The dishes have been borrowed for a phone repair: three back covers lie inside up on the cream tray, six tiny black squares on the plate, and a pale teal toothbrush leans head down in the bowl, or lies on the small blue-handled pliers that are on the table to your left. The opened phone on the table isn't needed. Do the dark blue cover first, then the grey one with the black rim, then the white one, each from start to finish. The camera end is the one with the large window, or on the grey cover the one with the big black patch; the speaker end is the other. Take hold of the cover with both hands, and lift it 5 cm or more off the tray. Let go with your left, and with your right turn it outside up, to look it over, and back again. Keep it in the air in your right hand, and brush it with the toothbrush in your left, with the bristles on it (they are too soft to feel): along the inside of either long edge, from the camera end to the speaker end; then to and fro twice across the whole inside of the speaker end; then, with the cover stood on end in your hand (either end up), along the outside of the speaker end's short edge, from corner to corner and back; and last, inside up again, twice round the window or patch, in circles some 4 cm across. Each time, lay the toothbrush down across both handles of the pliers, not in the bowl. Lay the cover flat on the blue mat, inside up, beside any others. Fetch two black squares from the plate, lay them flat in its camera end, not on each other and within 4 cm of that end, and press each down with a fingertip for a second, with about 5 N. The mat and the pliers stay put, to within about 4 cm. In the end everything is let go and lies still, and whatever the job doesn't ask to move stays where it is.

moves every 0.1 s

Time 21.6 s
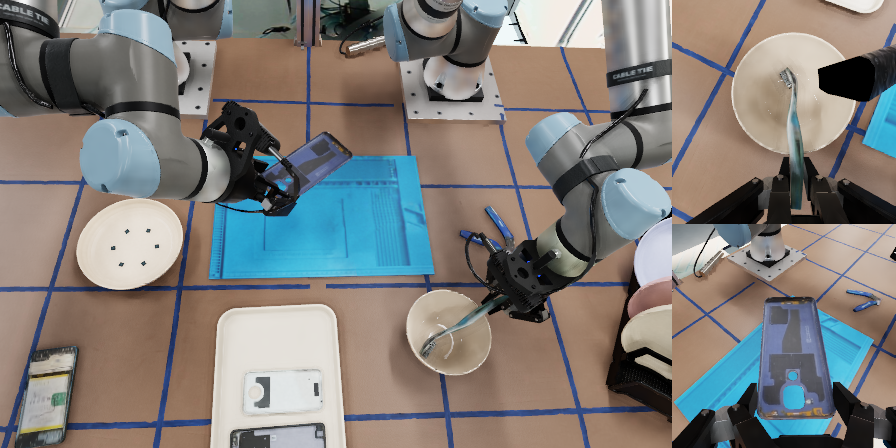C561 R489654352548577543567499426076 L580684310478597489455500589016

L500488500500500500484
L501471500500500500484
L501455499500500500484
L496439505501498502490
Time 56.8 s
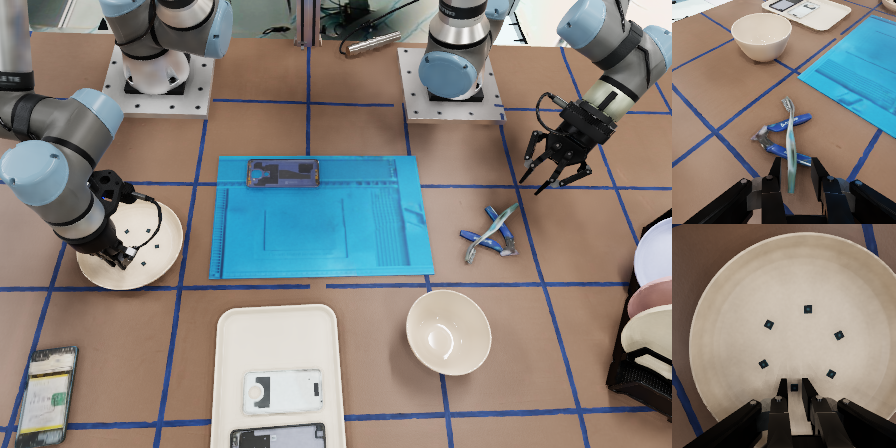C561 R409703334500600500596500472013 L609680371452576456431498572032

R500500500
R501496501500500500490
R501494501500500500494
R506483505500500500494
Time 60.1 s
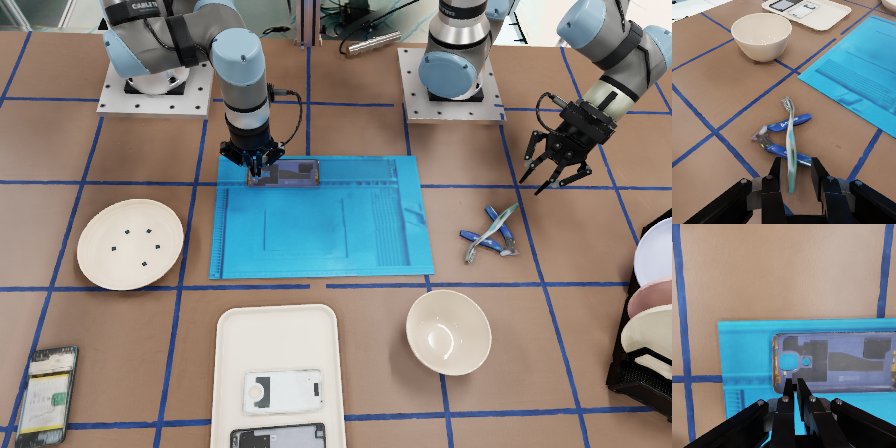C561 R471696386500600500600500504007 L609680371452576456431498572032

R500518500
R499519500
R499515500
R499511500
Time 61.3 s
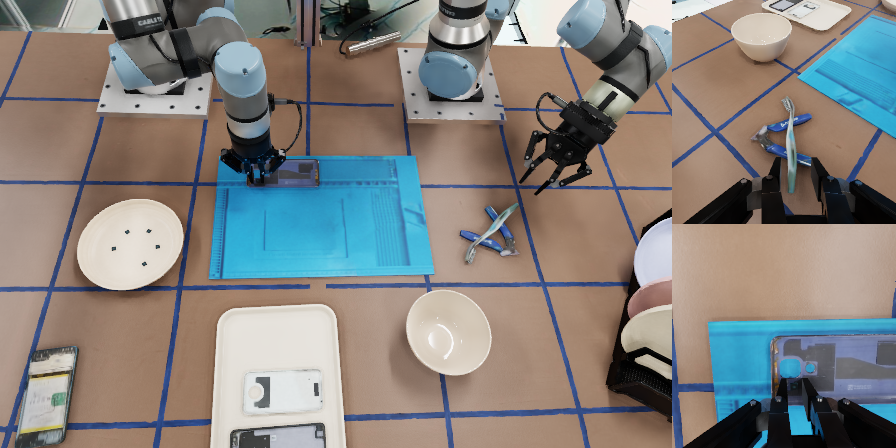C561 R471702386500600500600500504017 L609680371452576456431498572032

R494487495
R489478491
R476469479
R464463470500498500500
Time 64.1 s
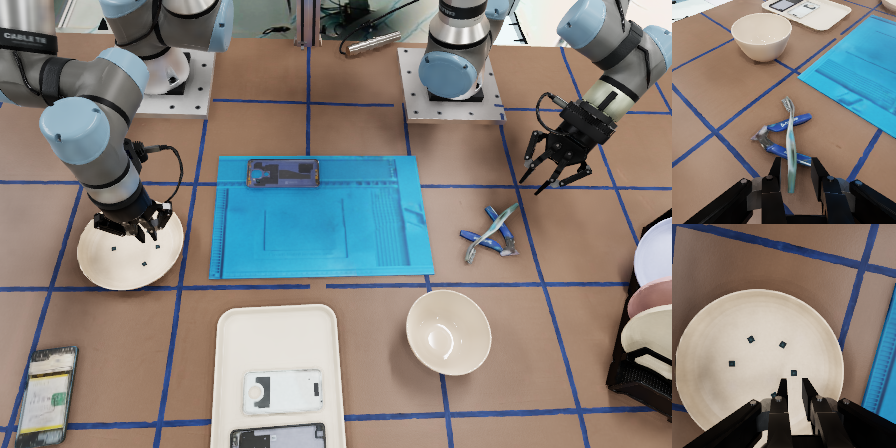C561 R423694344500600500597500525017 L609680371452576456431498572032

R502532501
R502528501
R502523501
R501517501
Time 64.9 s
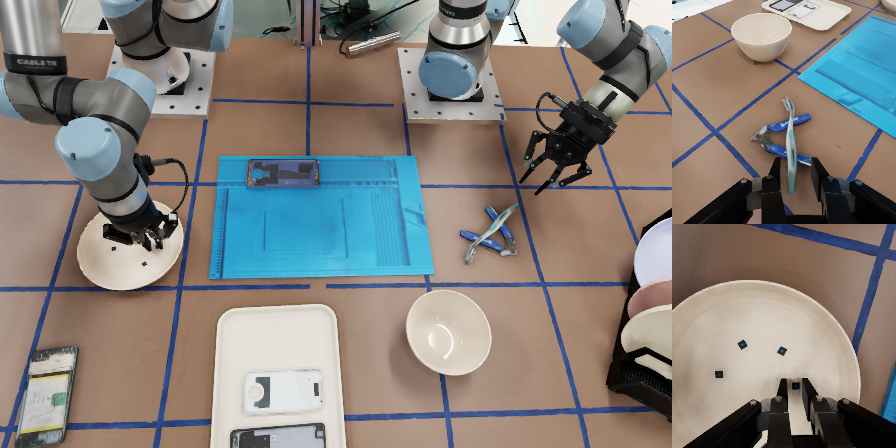C561 R424702344500600500597500525017 L609680371452576456431498572032

R501502501
R501502501500500500483
R501501501500500500483
R501500501500500500483
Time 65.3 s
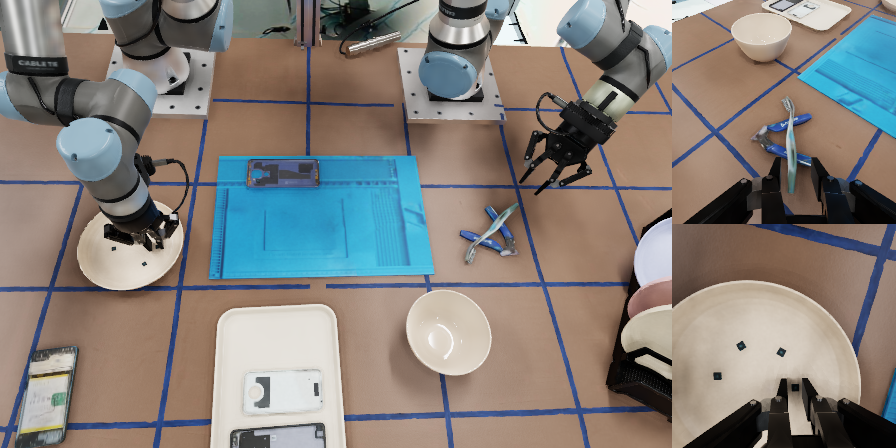C561 R424703344500600500597500525014 L609680371452576456431498572032

hold
R500497500500500500490
R500495500500500500494
R505484505500500500494
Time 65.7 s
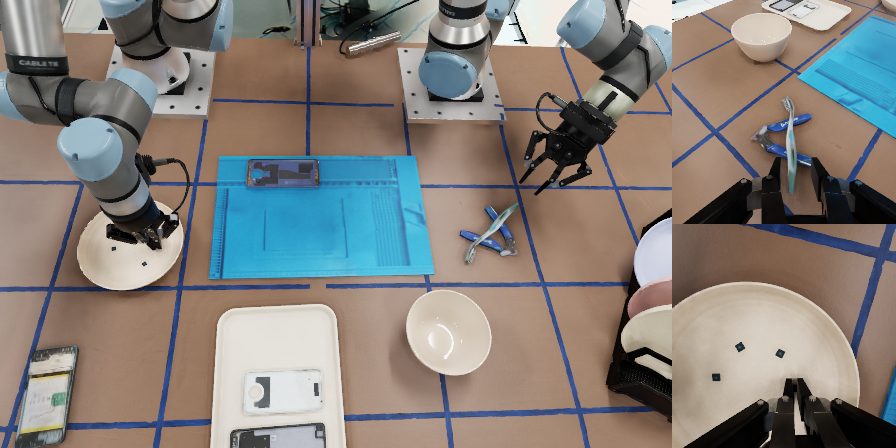C561 R424702345500600500597500525007 L609680371452576456431498572032

R509473509500501500494
R524465523500502500494
R536460536500504500494
R553467555500507500494
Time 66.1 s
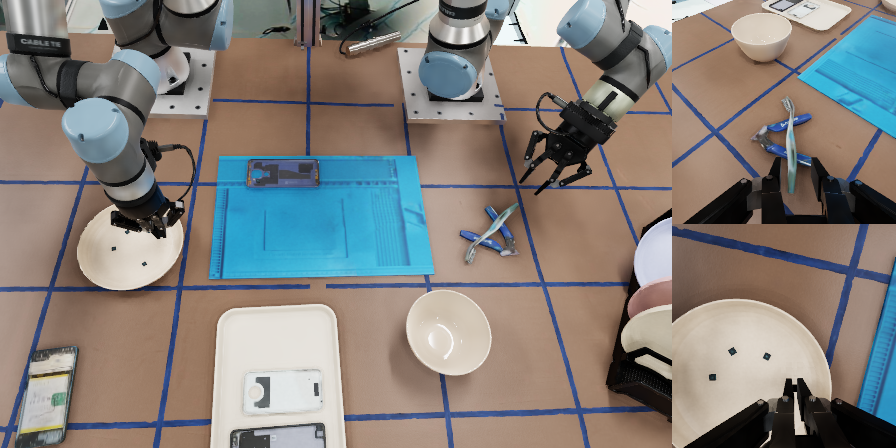C561 R429695350500600500597500524007 L609680371452576456431498572032

R566475569500510500494
R577484580500512500494
R583491587499513500494
R583498588499513500494
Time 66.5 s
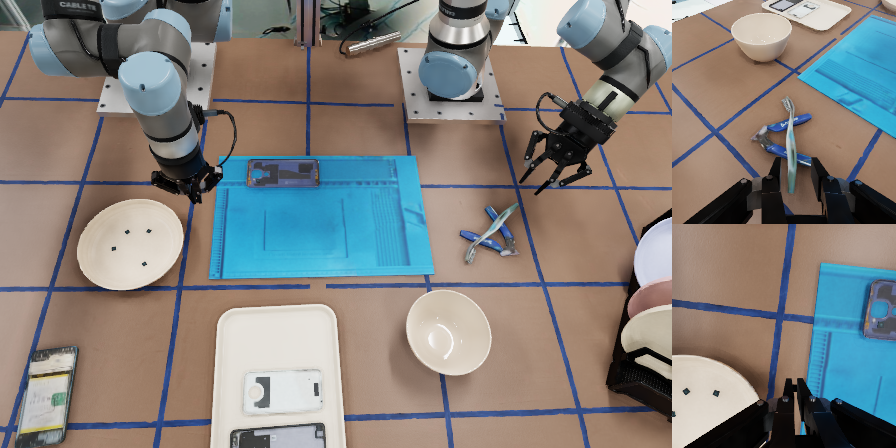C561 R446691368500600500599500515007 L609680371452576456431498572032

R582503587500512500494
R572509577500510500494
R563514568500508500494
R547514551500505500494
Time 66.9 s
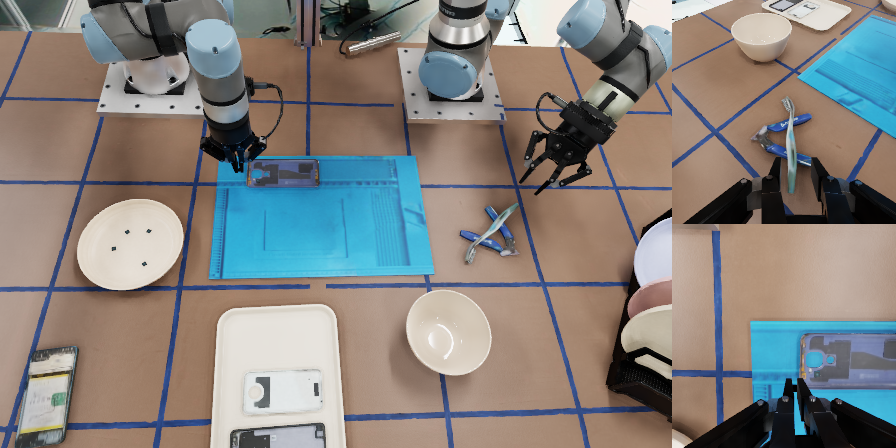C561 R463693388500600500600500506007 L609680371452576456431498572032

R534514537
R521510523
R512507513
R506503507
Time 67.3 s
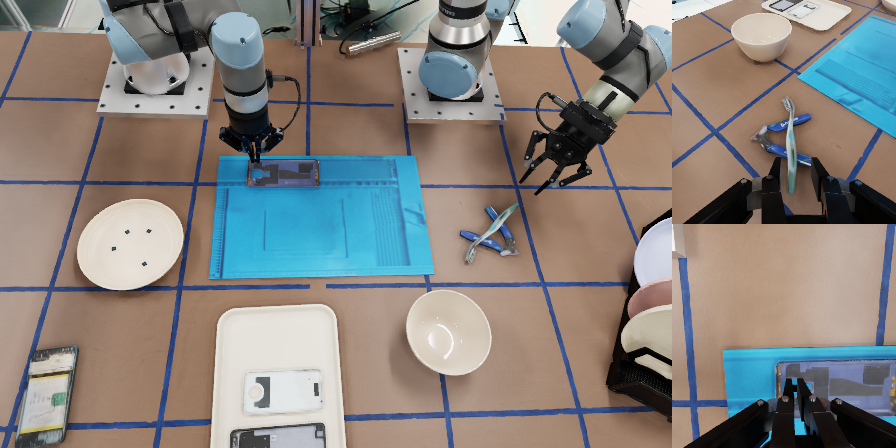C561 R470695395500600500600500504007 L609680371452576456431498572032

R503501503
hold
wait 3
R500503499
R500505499
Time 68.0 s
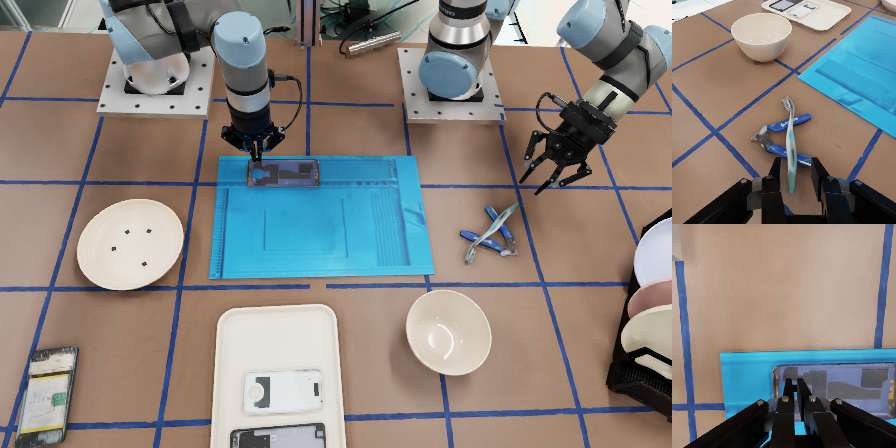C561 R470696396500600500600500504007 L609680371452576456431498572032

R500511499
R499515500
R499517500
R499517500
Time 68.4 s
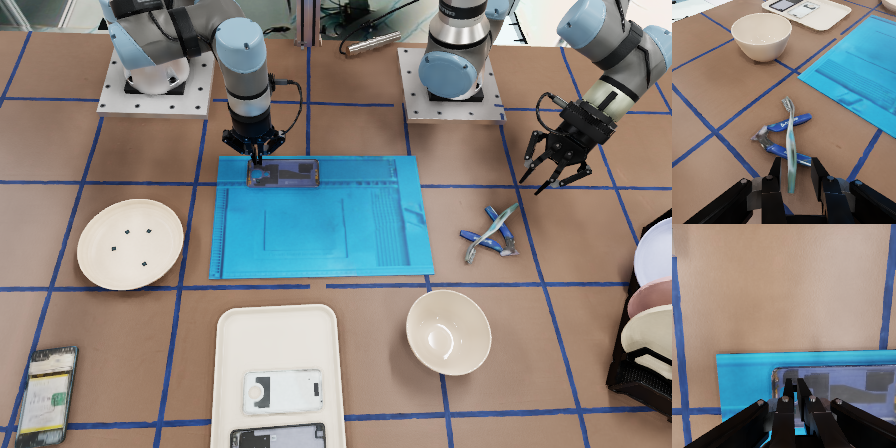C561 R470699395500600500600500504007 L609680371452576456431498572032

R499513500
R499510500
R499506500
R499504500
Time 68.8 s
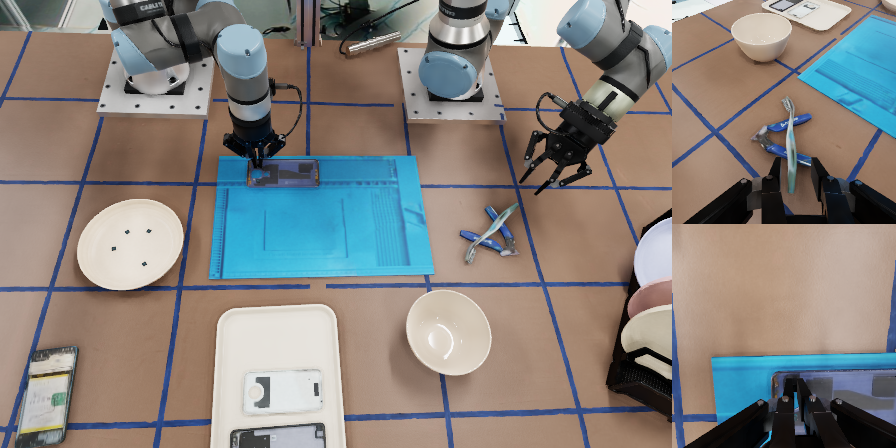C561 R470701396500600500600500504007 L609680371452576456431498572032

R499502499500500500514
R499501499500500500511
R500501499500500500511
R500500500500500500511
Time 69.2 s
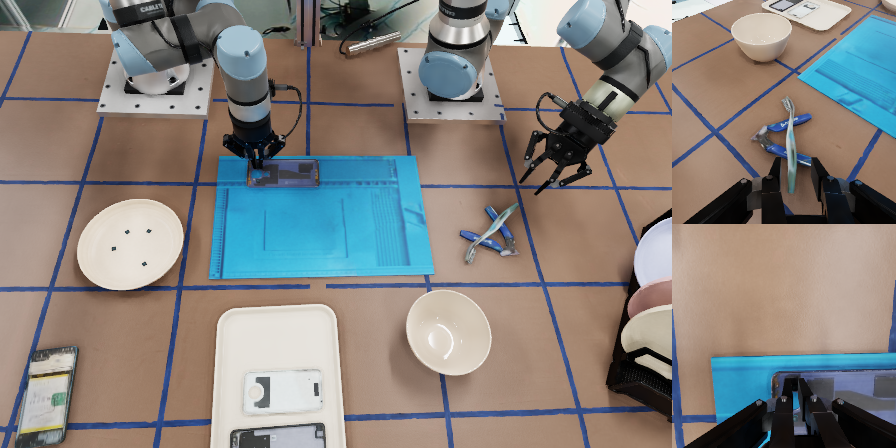C561 R470702395500600500600500504014 L609680371452576456431498572032

R500495500500500500508
R500489500
R506489500
R512490499
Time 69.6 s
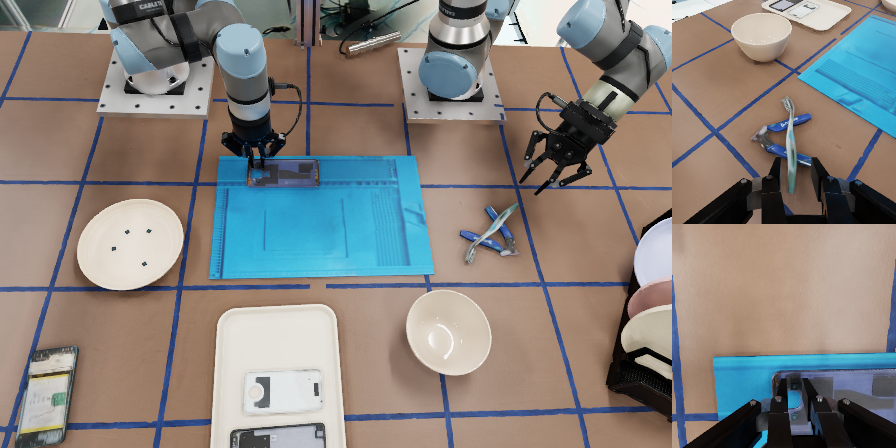C561 R470700395500600500600500504017 L609680371452576456431498572032

R513496499
R512500500
R508504500
R505505500
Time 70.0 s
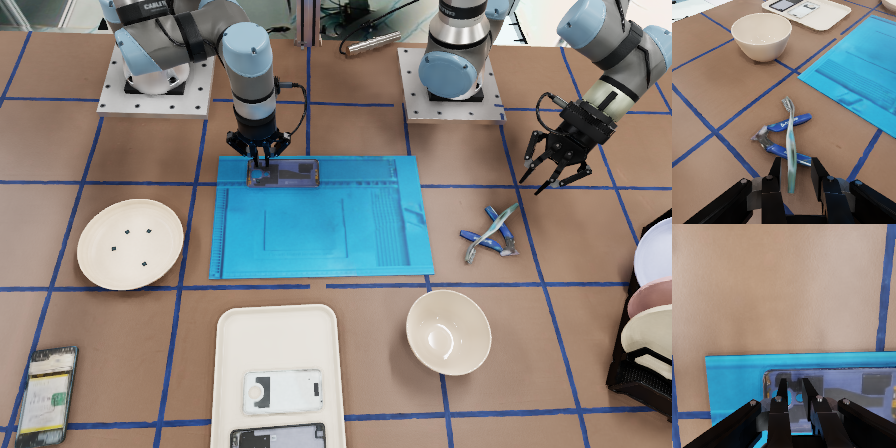C561 R473700396500600500600500504017 L609680371452576456431498572032

R503505500
R502504500
R501503500
R501503501
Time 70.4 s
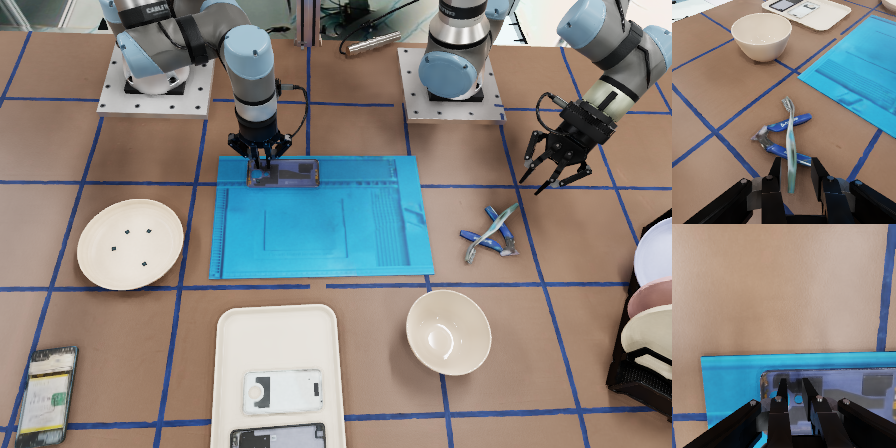C561 R473701395500600500600500504017 L609680371452576456431498572032

R501502501
R501502501
hold
hold
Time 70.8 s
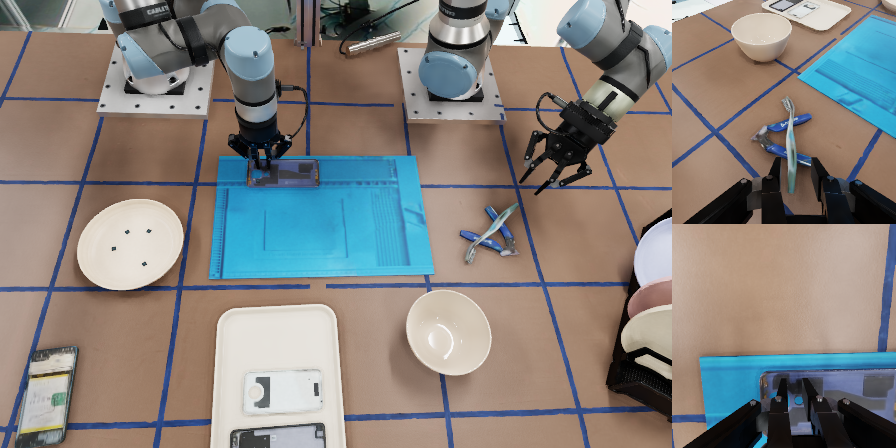C561 R473702395500600500600500504017 L609680371452576456431498572032

hold
hold
hold
hold
hold
R500501501
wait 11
R500501500
hold
hold
hold
hold
hold
hold
hold
hold
hold
hold
R500495500
R500489500
R500489483
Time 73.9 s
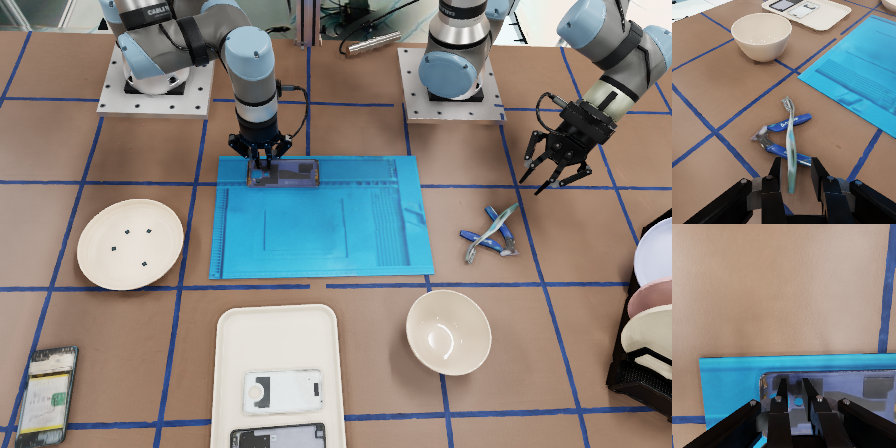C561 R473702396500600500600500504017 L609680371452576456431498572032

R500490465
R500495461
R500500464
R500503477
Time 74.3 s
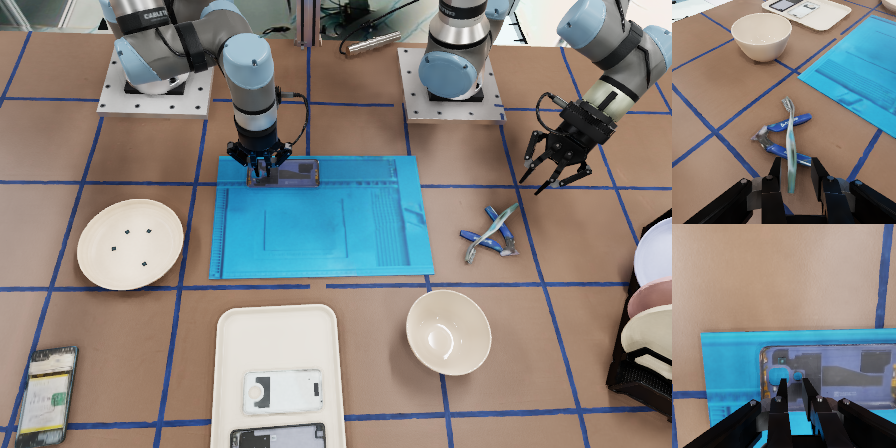C561 R474700388500600500600500504017 L609680371452576456431498572032

R500505488
R500505494
R500504497
R500503498
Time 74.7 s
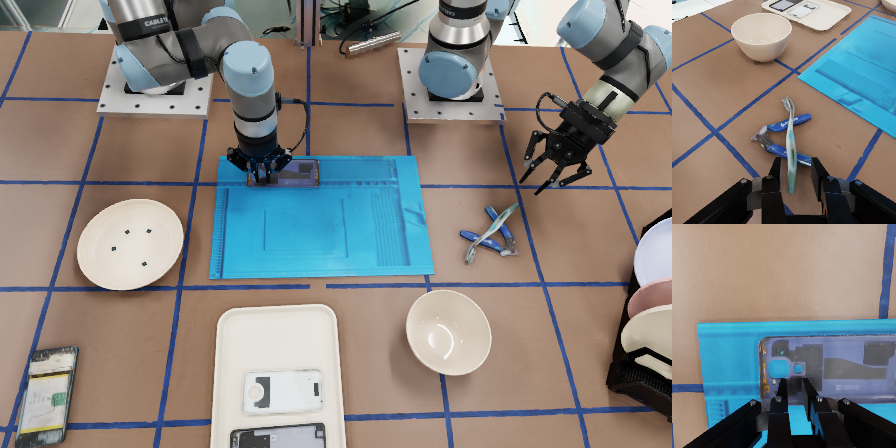C561 R474701386500600500600500504017 L609680371452576456431498572032

R500503498
R500502499
hold
hold
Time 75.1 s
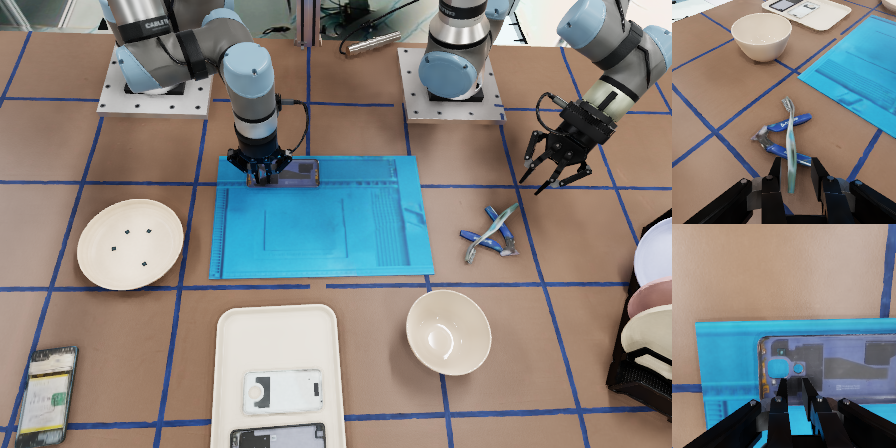C561 R474702386500600500600500504017 L609680371452576456431498572032

hold
hold
hold
hold
hold
R499501500
R499501500
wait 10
R500494500 L495500494501501500540
R500486500 L489499489501502499540
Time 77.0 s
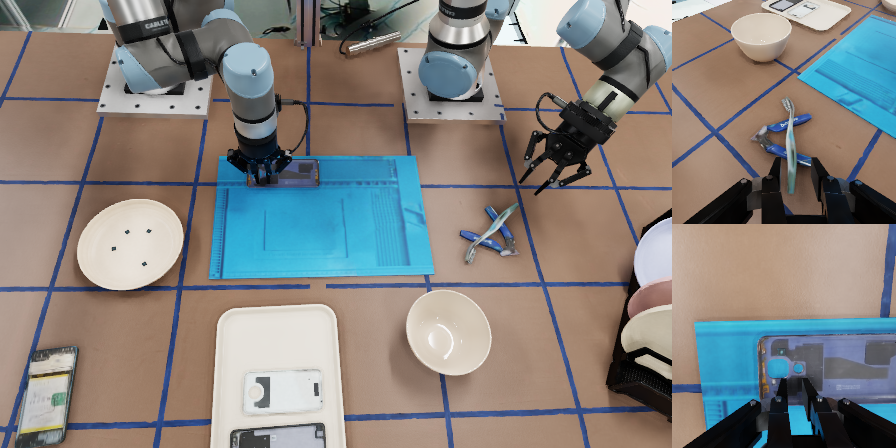C561 R474702386500600500600500504017 L609680370452576456431498572032

R499482495 L473497473501505499540
R500479489 L460495459501507498540
R499476471501504499540 L442493442501510497540
R499474455502507498540 L429491429501512496525
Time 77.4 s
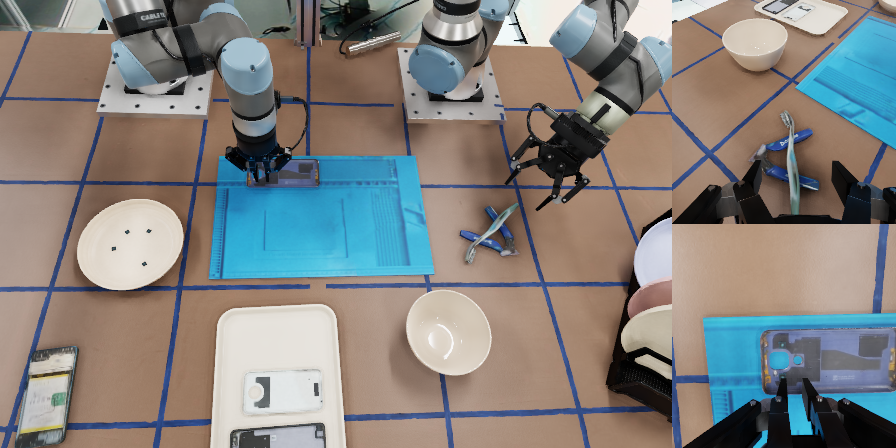C561 R474698383500600501600500503017 L601679361451578460435498576072

R498475431505515494540 L419490420501514496510
R496477413508523492540 L413489415501515496509
R495482398511530489540 L410490412501515495505
R494486388513536487540 L408491411501516495500
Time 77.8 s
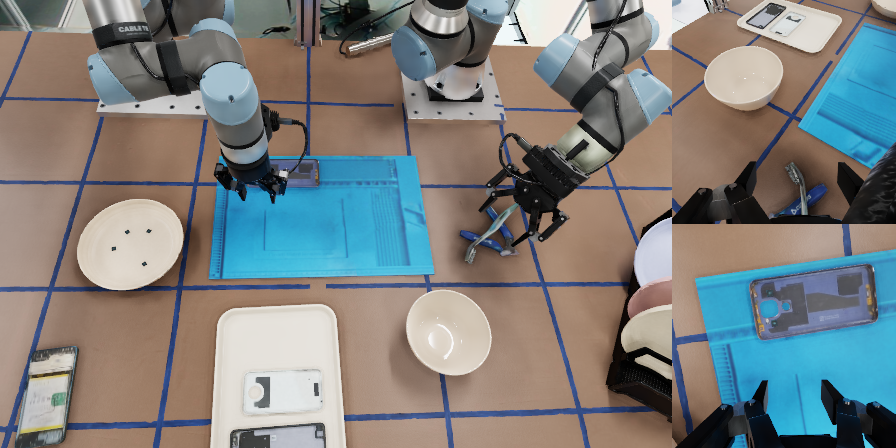C561 R474692365507600506599494487057 L583677341450580467444499583081

R493490382515539486526 L407493411501516495500
R492492379515541485525 L407495410501516495500
R492493377516542485521 L407498411501516495500
R492494377516543485510 L407499411501515496500
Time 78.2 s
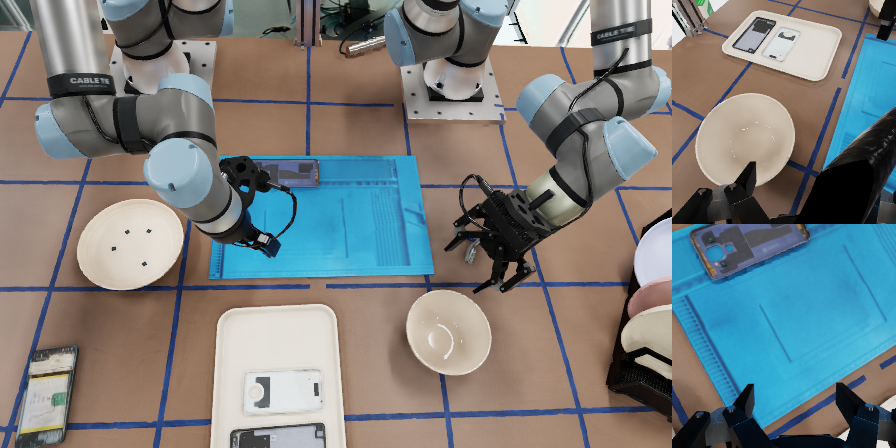C561 R474690336522597514588487454081 L562675319449582475456500590081

R492494376516543484500 L407501411501515496500
R492494376516543484500 L407502412501515496500
R492494376516543484500 L408507412501516495500
R491494376517543484500 L408512413501516495500
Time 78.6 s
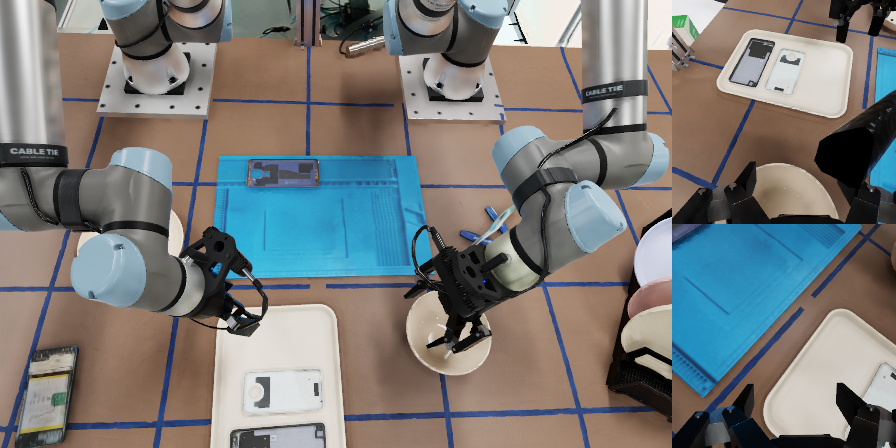C561 R473689307539590516564486424082 L541675296449584482468501595081

R491494376517543485500 L409520413502517495500
R491494376517543485500 L410526414502517495500
R495497382516540486500 L413532417502516495500
R499501387514537486500 L415537420501516495500
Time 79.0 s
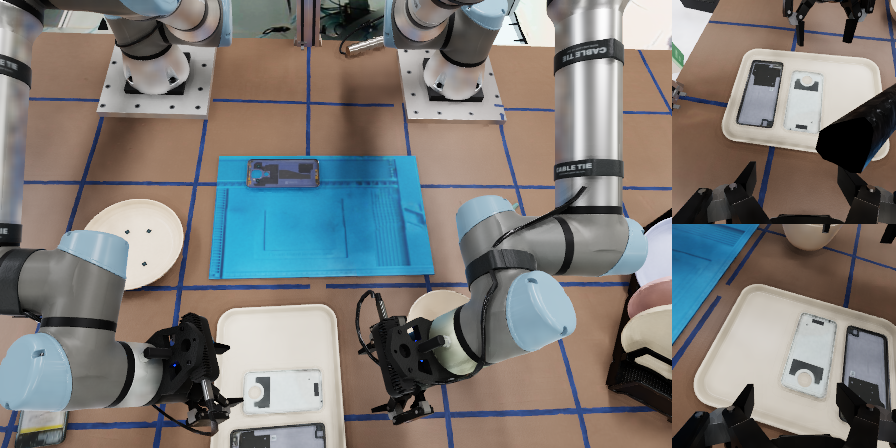C561 R473688277555583512532492406082 L521681274451587490481501598081

R506508405511530489500 L426539430501513496500
R513514421509523491500 L435541439501511497500
R515516444506515494500 L452536456501507498500
R516516462504509497500 L466530469501505498500
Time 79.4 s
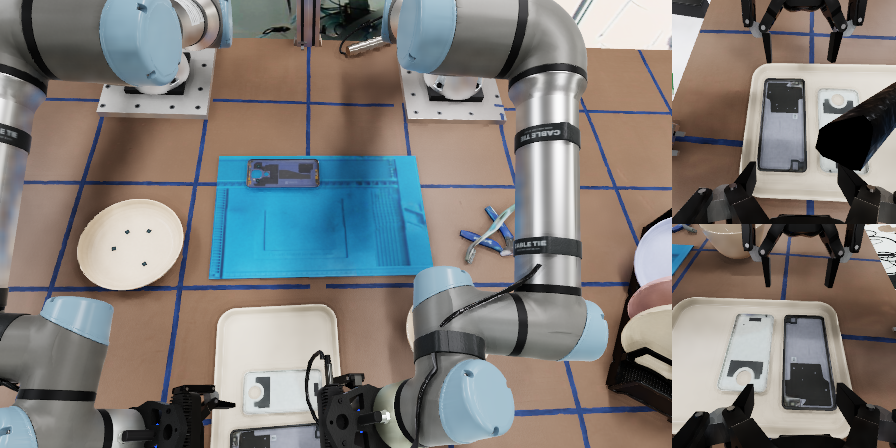C561 R475691257563577506511499401082 L506689258453588495490500600081

R512511477502505498500 L479521482
R509507488 L488514491
R506503494 L494508496
R504501497 L497505498
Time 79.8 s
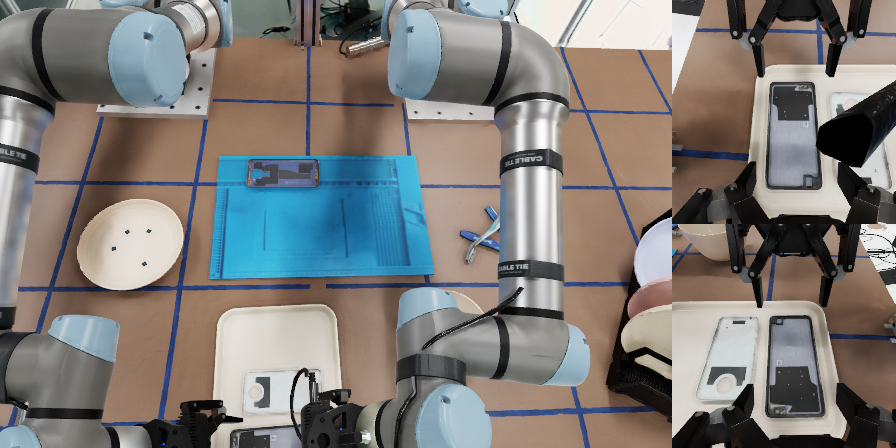C561 R478693253564577505508500400082 L502693255453588497492500600081

R503500498 L498503499
R502499499 L499502500
hold
hold
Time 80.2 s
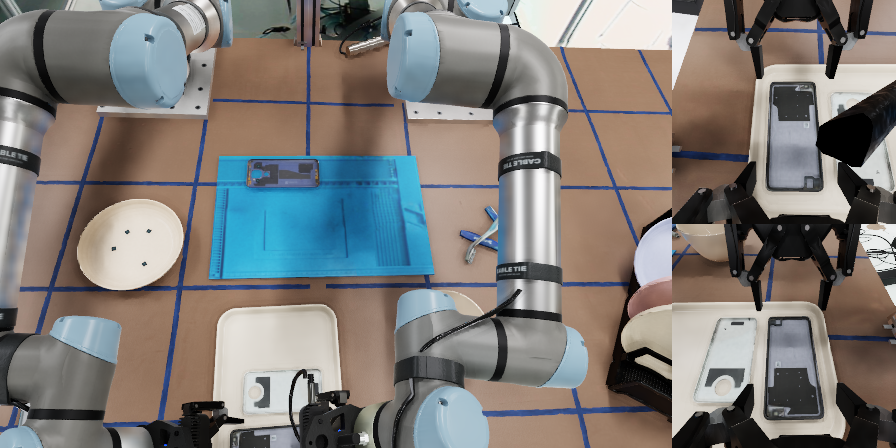C561 R478693253564577505508500400082 L502694254454589497493500600081

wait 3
R499503500 L500502500
R499506500 L500505500
R500513500 L500512500
R500520500 L500520500
R500526500 L501524500
R500528501 L501527500
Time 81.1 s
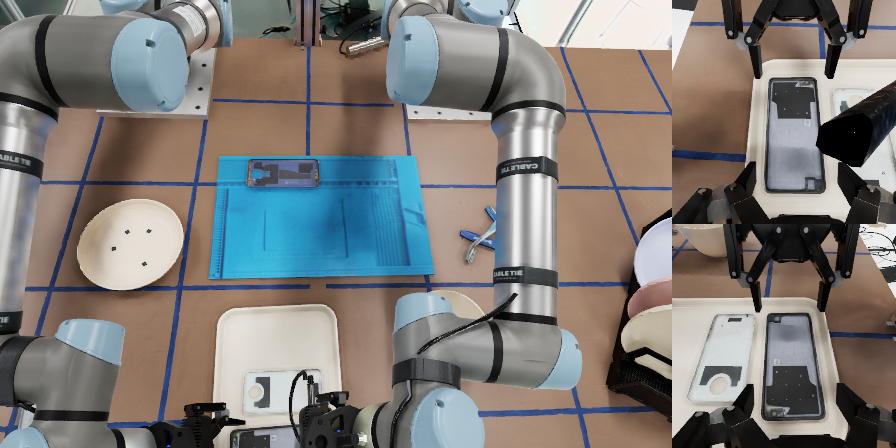C561 R478697252564577505508500400082 L502698254454589497493500600081

R500525501 L501524500
R500521501 L501520499
R500516501 L500515499
R500511501 L500510499
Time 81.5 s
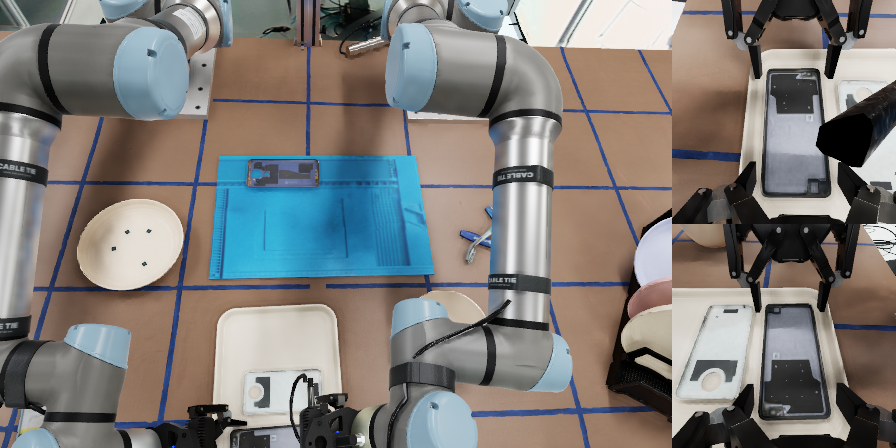C561 R478701252564577505508500400082 L502703254454589497493500600081

R500508501 L500506500
R500505501 L500503500
R500504501 L500502500
R499502501
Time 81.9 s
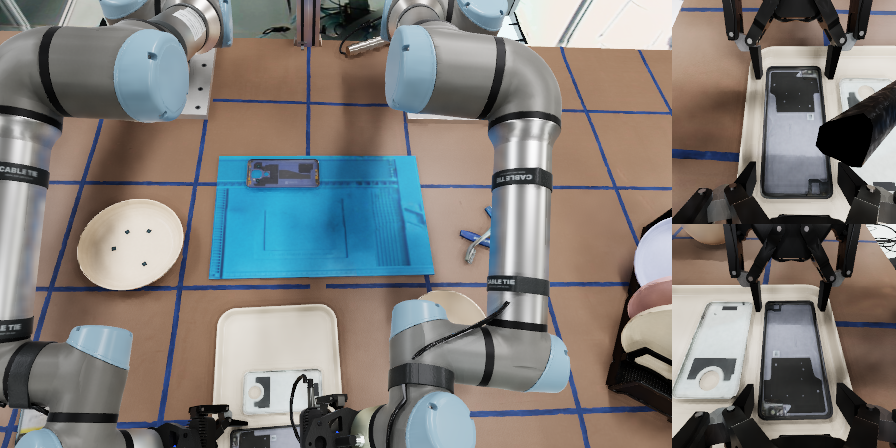C561 R478703252564577505508500400082 L502704254454589497493500600081

R499501500500500500460 L501501500500499501460
R499500500500500500460 L501501499500499501460
R499500500500500500460 L500500500500499501460
L501499499
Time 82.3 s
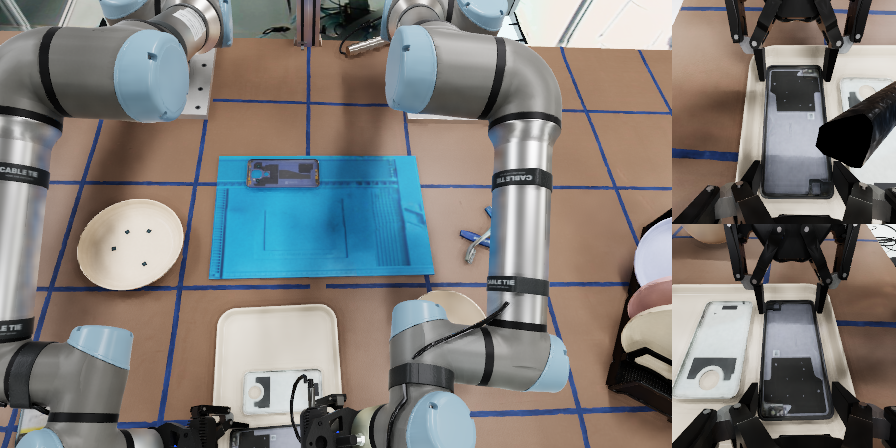C561 R478703253564577505508500400074 L502704254453588497492500600073

R499495500500500500460 L501494499500500500460
R500490500500500500460 L500490500500500500460
R500476500500500500460 L500476500500500499460
R500462500 L500462499
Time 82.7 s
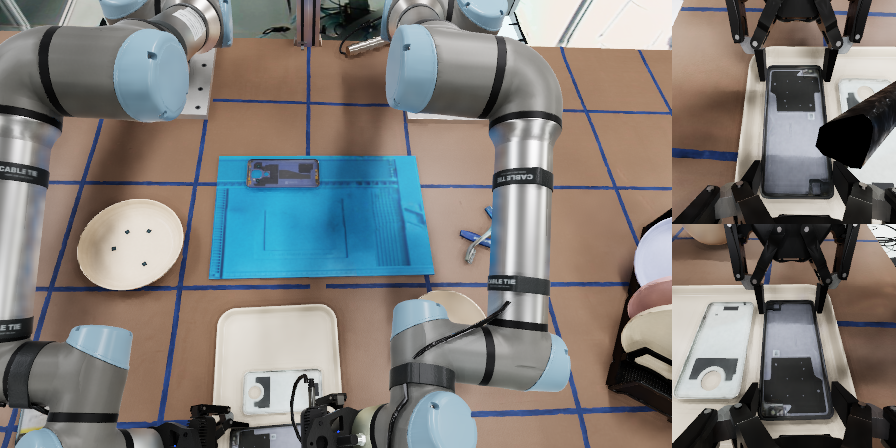C561 R478702253564576505508500400074 L502703255453588497492499600073

R500450499 L500449498
R500442499 L500442498
R500449499 L500448499
R500456499 L501456499
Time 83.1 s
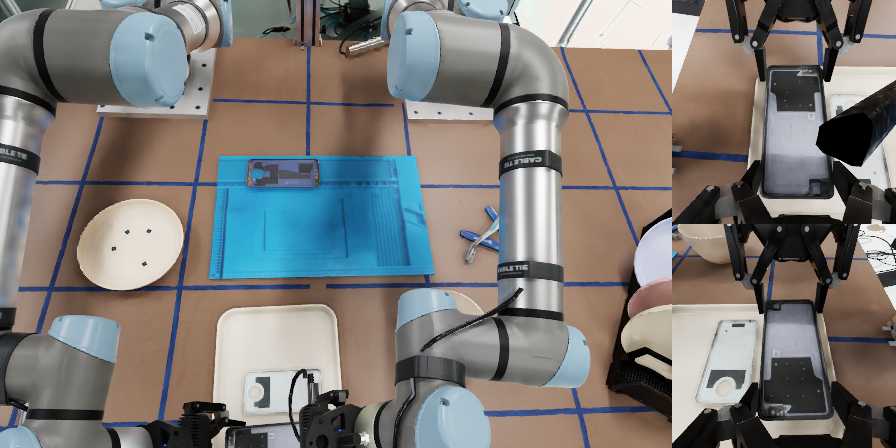C561 R478691253564576505508500400074 L501692255453588497492499600073

R500469499 L501469499
R500480499 L501479499
R500487499 L501487499
R500491499 L500491499
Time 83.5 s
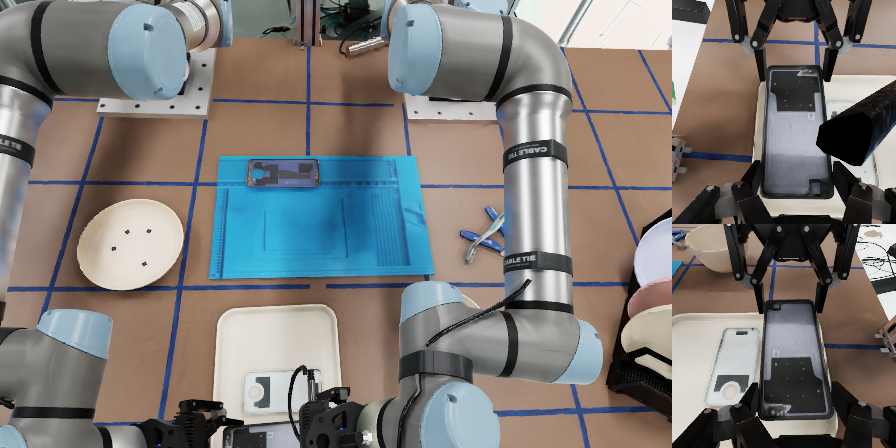C561 R478686253564576505508500400074 L502687255453588497492499600073

R500494499 L500494499
R500496500 L500496499
R500498500 L501498500
L501499500
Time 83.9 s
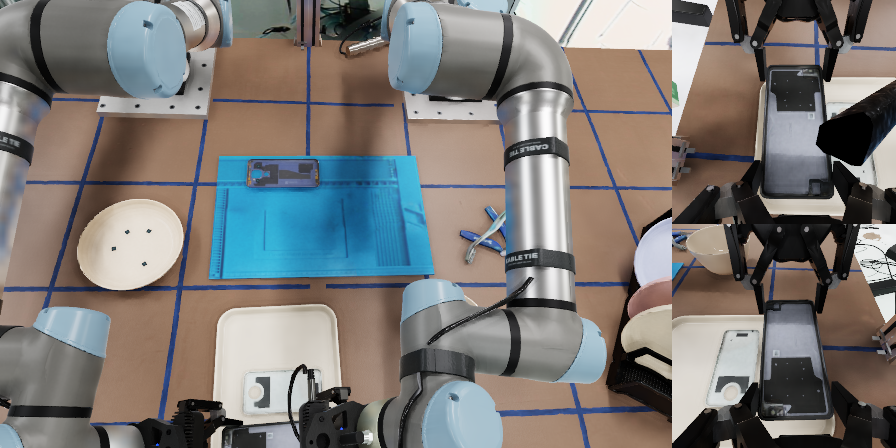C561 R478684252564577505508500400074 L502685254453588497492500600073

hold
R500502500
R500503500 L500502500
R499503500 L500502500
R499503500 L500502500
R499503500 L500502500
R499503500 L500502500
R499503500 L500502500
R499503500 L500502500500500501515
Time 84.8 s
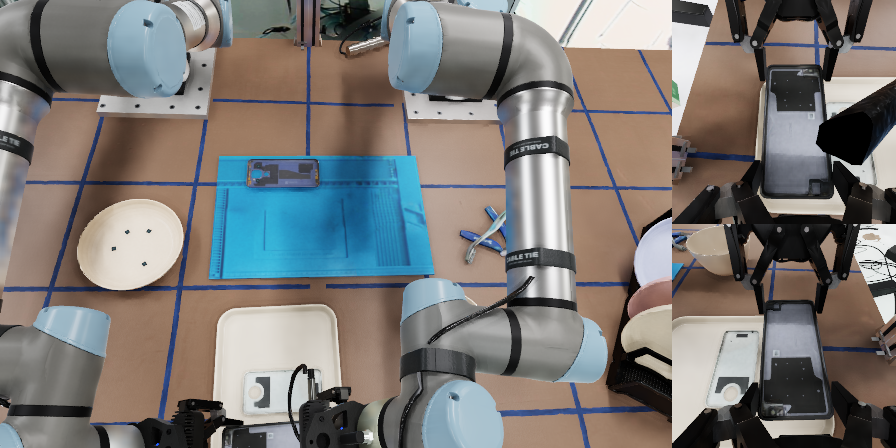C561 R479684252564576505508500400074 L502685254454589496492500600073

R499503500 L500502500500500501515
R499503500 L501501500500500501515
R500503501 L503500501500500500515
R500502501 L509492501500500498515
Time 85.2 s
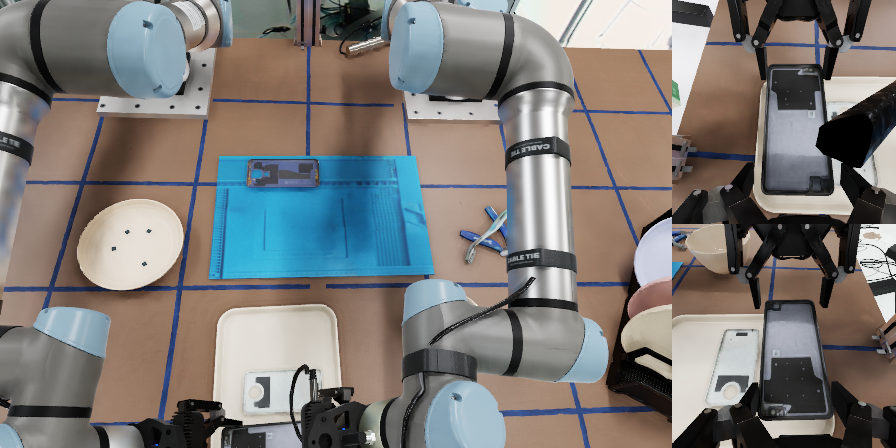C561 R478684252564577505508500400074 L502685254453588496492500600087

L514485502500500496500
R502494509505501500490 L527473502500500491500
R503488518510502500490 L540463502500500487500
R507484546525505502490 L560458501500500482500
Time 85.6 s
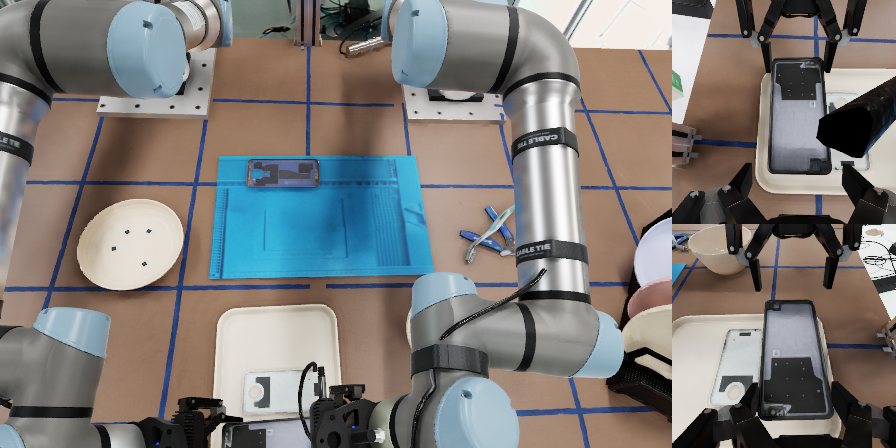C561 R478685255564576508507504400074 L508681255459591497492500600088

R509480570537508503490 L576455501501500479500
R513474602553511506490 L588460510500499480460
R514470626564513508490 L594465519500497482460
R514461644573513512490 L590474537499494488460
